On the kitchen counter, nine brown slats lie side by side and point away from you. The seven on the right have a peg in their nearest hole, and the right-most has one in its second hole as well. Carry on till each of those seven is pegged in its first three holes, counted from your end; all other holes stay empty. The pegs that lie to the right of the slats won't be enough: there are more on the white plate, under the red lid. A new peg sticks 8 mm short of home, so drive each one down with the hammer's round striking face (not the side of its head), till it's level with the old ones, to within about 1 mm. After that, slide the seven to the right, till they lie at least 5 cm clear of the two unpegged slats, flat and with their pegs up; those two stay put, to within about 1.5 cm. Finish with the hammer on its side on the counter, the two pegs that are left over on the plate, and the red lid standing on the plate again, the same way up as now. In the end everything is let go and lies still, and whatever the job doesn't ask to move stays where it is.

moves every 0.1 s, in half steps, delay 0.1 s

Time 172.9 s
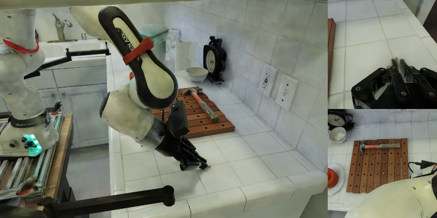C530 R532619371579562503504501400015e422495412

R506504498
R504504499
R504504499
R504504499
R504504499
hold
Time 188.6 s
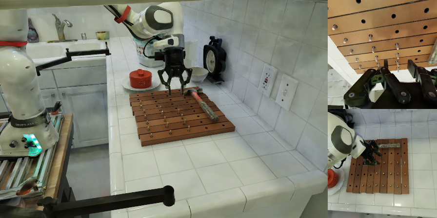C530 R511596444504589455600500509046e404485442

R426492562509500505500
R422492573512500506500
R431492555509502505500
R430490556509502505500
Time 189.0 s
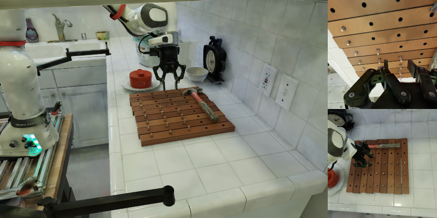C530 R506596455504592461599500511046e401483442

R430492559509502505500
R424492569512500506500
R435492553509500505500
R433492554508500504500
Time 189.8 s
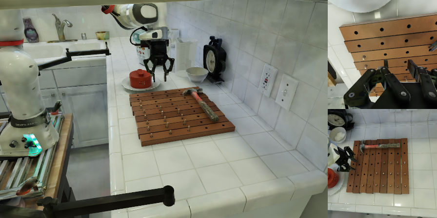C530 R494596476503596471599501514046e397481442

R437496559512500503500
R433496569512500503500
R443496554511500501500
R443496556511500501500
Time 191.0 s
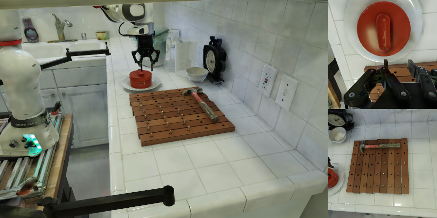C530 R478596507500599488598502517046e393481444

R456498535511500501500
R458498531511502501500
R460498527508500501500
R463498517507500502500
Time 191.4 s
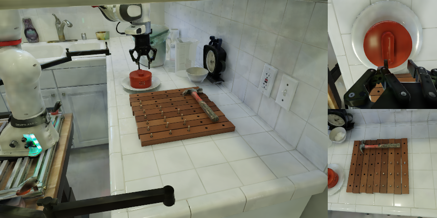C530 R473596515500600494598501518046e392481444

R466502512
R469506507506500501500
R473510504
R471514503
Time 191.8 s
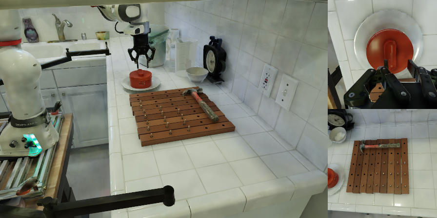C530 R471596519500600497598501518046e392481445

R471516503504500502500
R473514504
R477510500
R480508498
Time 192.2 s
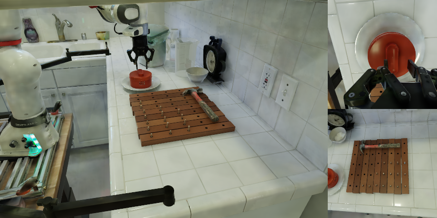C530 R470598520499600499598501518046e391481445

R482506497
R482506497
R482506497
R482506497
R483504495
R488500494
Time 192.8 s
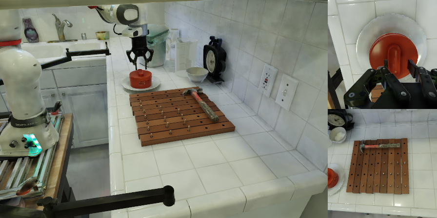C530 R469599520499600499598501519046e391481445

R493496495
R498494494
R499492496
R500494497
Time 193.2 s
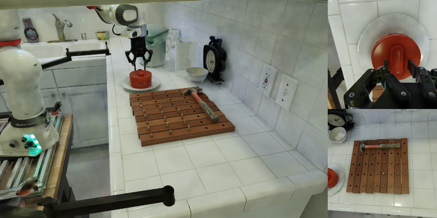C530 R468599520499600499598501519046e391480445

hold
hold
hold
hold
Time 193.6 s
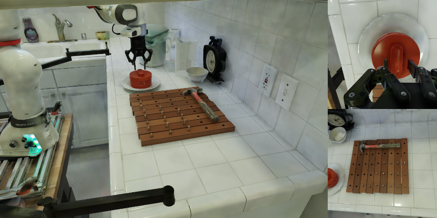C530 R467598519499600500598501519046e390480444

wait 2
R501510502500496500500
R501516502500492500500
R504522502500490500500
R505524503500490500500
R507528505500492500500
R508524507500494500500
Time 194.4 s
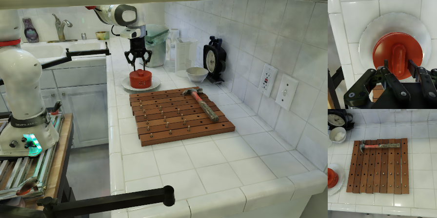C530 R467600519499600499598501520046e390480444

R508524507500494500500
R508520507500494500500
R508516507502494499500
R508512507502494499500
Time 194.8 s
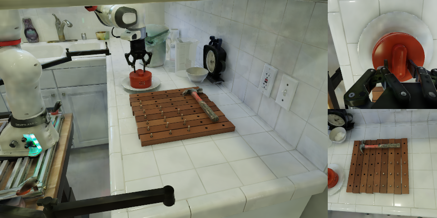C530 R467602519499600499598501520046e391481445

R507510505500494500500
R507510505500494500500
R507510505500494500500
R507508505
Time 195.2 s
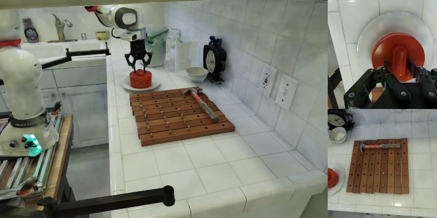C530 R467602519499600499598501521046e391481445

R505506503
R505502503
R505500503
R505498503
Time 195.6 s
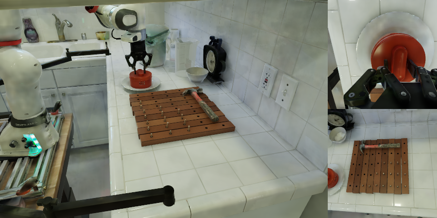C530 R467604519499600499597501523046e392481446

R504496502
hold
hold
hold
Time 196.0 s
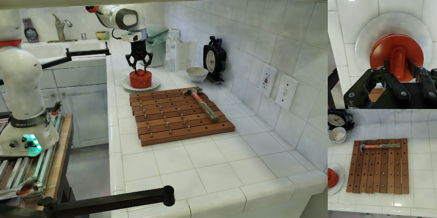C530 R468603520500600500597500523046e392481446

hold
hold
R497500500498500501460
R497500500500500500460
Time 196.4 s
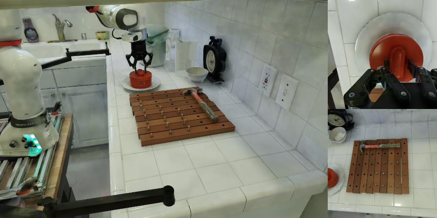C530 R468603520500600500597500523044e392481446

R499500498500500500460
R499500498500500500469
R499498498500500500473
R499498498500500500473
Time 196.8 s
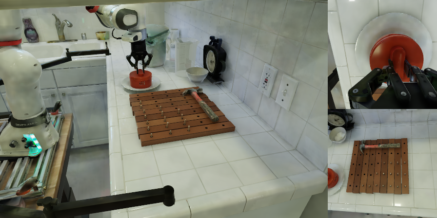C530 R468603520500600500597500523027e392481446

R499490498500500500473
R499480498
R499462498
R497444497
R492436512498490501490
R484434525500480500490
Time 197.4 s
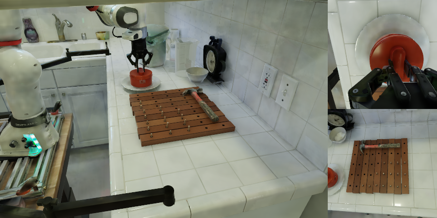C530 R468600521499600500597501523027e392481446

R475450548500466500490
R469468566500458500490
R474482554498466501490
R473492563497464500490
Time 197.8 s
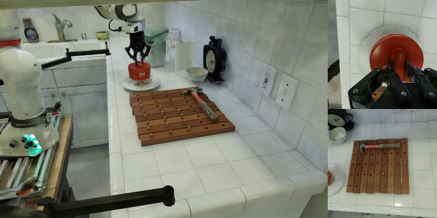C530 R466594527500600501593500536027e390481445

R476498573496462501490
R481500566497466500490
R480500575497464500490
R480500580497460500490
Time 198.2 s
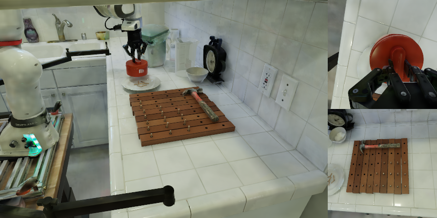C530 R461593536499600501585500552027e391482449

R483498568497466500490
R480496575497464500490
R480496580494460499490
R484496569496464498490
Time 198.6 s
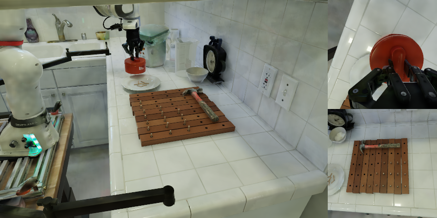C530 R457594549499600501572500569027e393485455

R485496571496460498490
R487498567496454498490
R493502555495456497490
R498508545495462497490
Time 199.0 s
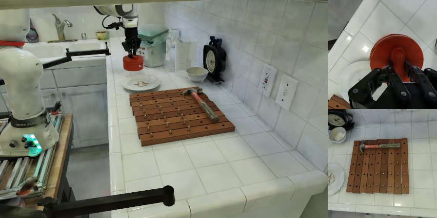C530 R453594558498600501559500581027e395487460

R503526526495476494490
R509536511495486494490
R511540504495492494490
R514536504497494493490
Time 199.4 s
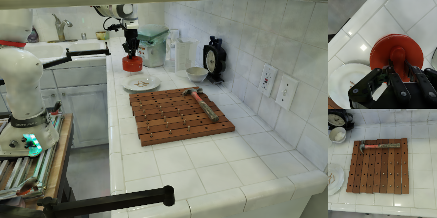C530 R451598563496600500547502588027e397490464

R515528506498496491490
R515516506500498490490
R515512506500498490490
R515512506500498490490
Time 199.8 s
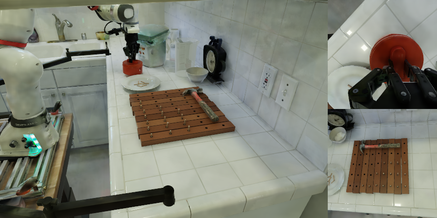C530 R451602563496600499546503589027e398492466

R514514504500498490490
R514514504500498490490
R512514503500498490490
R512512503500498490490
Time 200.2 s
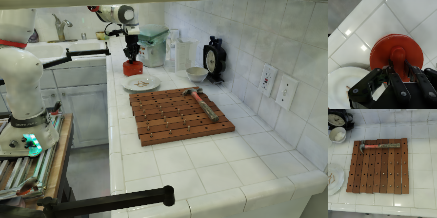C530 R452604563496600499546503589027e398492467

R511508501500498490490
R511504501500498490490
R511504501500498490490
R510504500499498493490
R510504500499498493490
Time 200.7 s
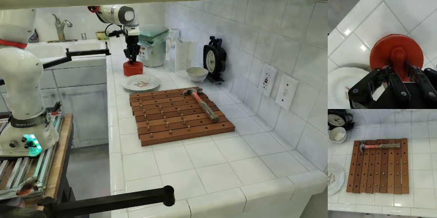C530 R452605564496600499546503589027e399493467

R507504499499498493490
R504504499
hold
hold
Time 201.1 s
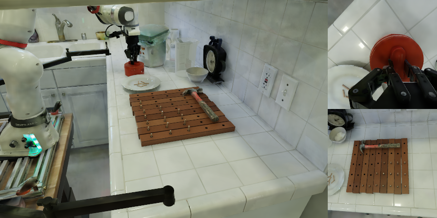C530 R453605564499600499544501590027e399493467

R499502496
R499502496
R501502494
R501502494
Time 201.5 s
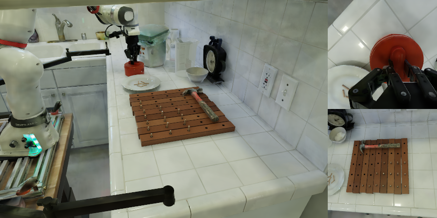C530 R453605564500600499544501590027e398493467

R499502496
R499500496
R499500496
R499500496500500500514
R499500496500500500512
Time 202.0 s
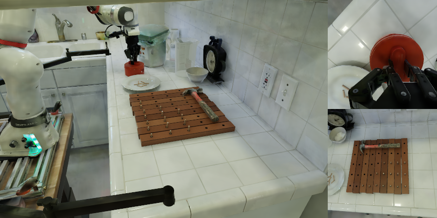C530 R453606564500600499545501589027e398493467

R499500496498500501512
hold
R498478501
R498460501
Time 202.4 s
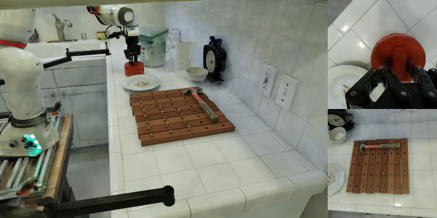C530 R453606563500600499545501589039e398493467

R498438501
R498420501
R492430483500494510500
R488448466503490516500
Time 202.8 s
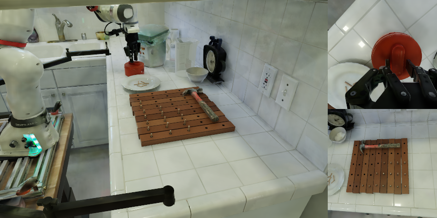C530 R453601563501600499545500589039e397491465

R486478442504482527500
R486500422507476538500
R485506427508478535500
R490510426509476537500
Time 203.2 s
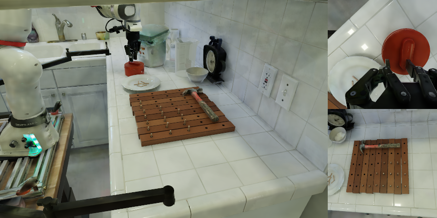C530 R454599555492600499539504592039e397489461

R490508426512474537500
R488504438510476535500
R504498438513476536500
R518494439514474537500
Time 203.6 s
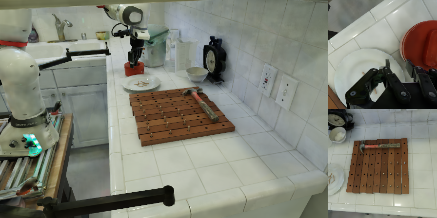C530 R456604542477597500530507595039e401488457

R521490450513476536500
R539488456513476536500
R552486466514476537500
R566486473514476537500
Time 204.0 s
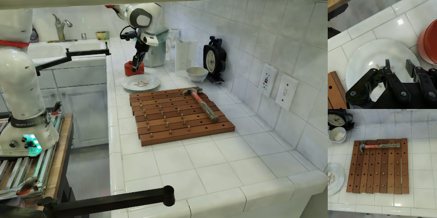C530 R459604531466594499520509598039e404489454

R576498483516476539500
R584512489517476540500
R580520500517478537500
R574528512518480535500
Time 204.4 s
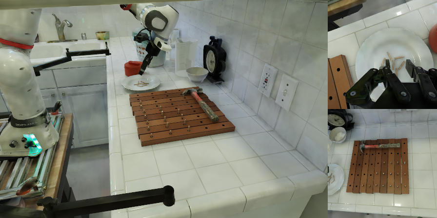C530 R470605521451587497508508599039e415496456

R565528520517482530500
R554524526516484526500
R538510531513488520500
R519506531514492514500
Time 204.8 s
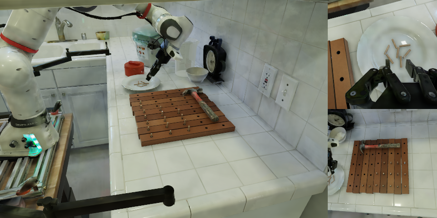C530 R478611518441581495500507600039e426507459

R505502529513494510500
R496500527512496508500
R493498526512498508500
R492500525512498508500
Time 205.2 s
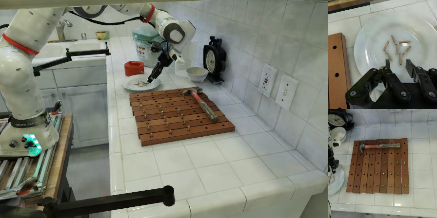C530 R479614519440580494498506600039e429512460

R490502523511498507500
R490504523511498507500
R490506523512498506500
R493502523512498506500
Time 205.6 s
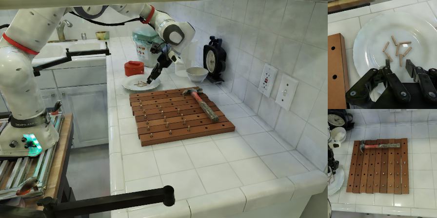C530 R478615519439579494498506600039e429512460

R497498525514498504500
R500496526512500503500
R503494526512500503500
R502494524512500503500
R502494524512500503500
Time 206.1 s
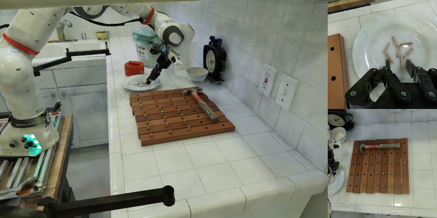C530 R477616519438578494497506600039e429512461

R502494522511500504500
R504496515507500502500
R505496509
R507498505
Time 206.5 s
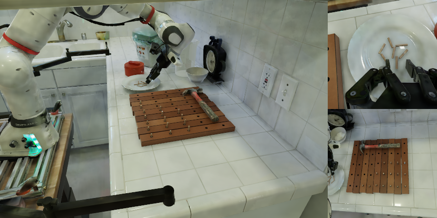C530 R476616522438578497497502600039e430512460

R505500503
hold
hold
hold
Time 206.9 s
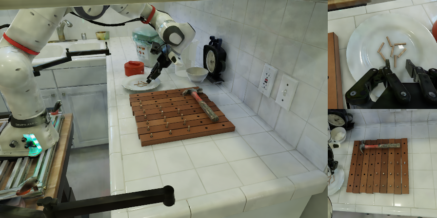C530 R477616522438578498497501600039e430513460

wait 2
R497496497
R497496497
R497496497
R497498497
R497496497500500500475
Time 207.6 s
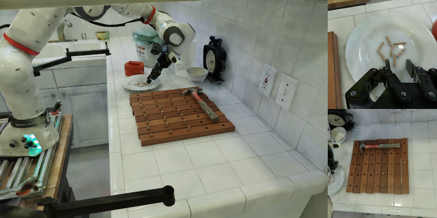C530 R477616523438578498497501600039e430513460

R497496497500500500475
R495502497500500500479
R490506498500500500489
R488510497
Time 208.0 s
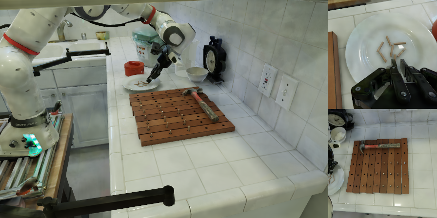C530 R477616523438578498497501600015e430513460

R488514497
R486516498
R489518499
R490518500
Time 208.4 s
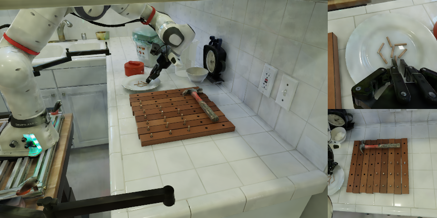C530 R476617522437577497497501600014e430513460

R494516502
R497514503
R500512503
R500512503
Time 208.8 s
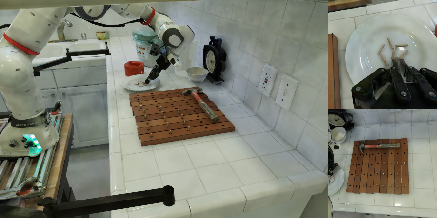C530 R475617522436577497497502600014e430513460

R500512503
R498510501
R497506503
R498504501
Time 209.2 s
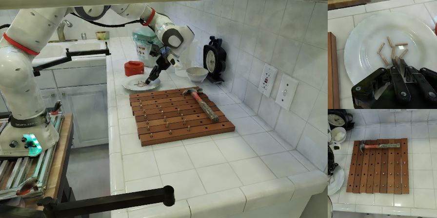C530 R475618522437578497497501600014e430513460

R498504501
R497504500
R497504500
R497504500
R497504500
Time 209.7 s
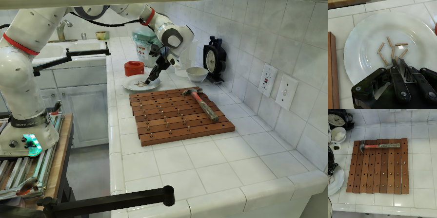C530 R475618522438578498497501600014e430512460

R497504500
R497504500
R497504500
R497504500
R497504500498498501486
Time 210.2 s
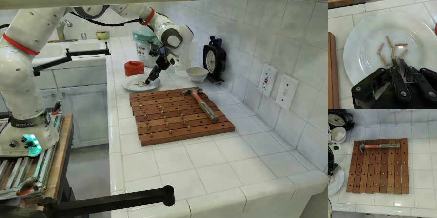C530 R475618522438578498497501600014e430512460

R497504500498498501486
R499504498498498501490
R502502496
R502502496
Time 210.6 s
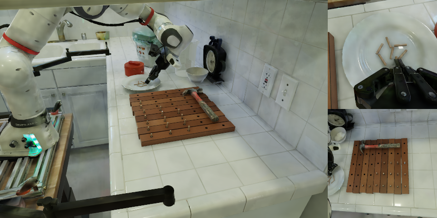C530 R475618523438578498497500600004e429512460

R502502496
R502490496
R502480496
R499450483497502493497
R496422470493506485497
R493398444487510472497
R490382423485516458497
R482398407481518451497
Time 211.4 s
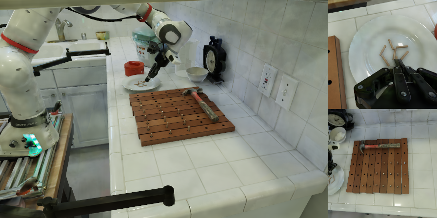C530 R475613520442582498499502600004e425506458

R472424394480520449496
R465450387480520449497
R463466386480520449496
R467472388481520448496
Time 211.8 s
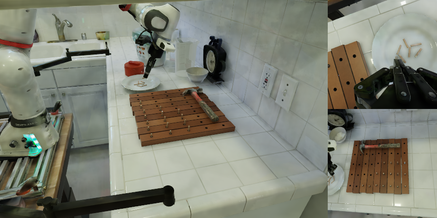C530 R475605507462592494509510599004e410490450

R472472392483522447496
R481468397483522447496
R487466400484522448496
R498466404486520447496
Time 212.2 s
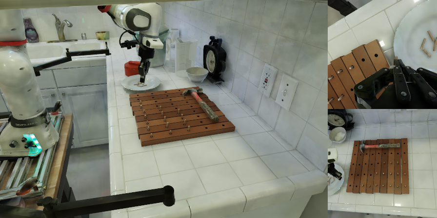C530 R472604493485598487520516597004e396481441

R507468410486520447496
R521470414486520447496
R530470417486522447496
R544472418489522448496
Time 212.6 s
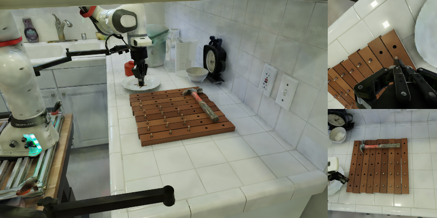C530 R474603480507597479532518593004e386477433

R555472422489522448497
R565472425489520448496
R572472430487520446497
R580472436486520447497
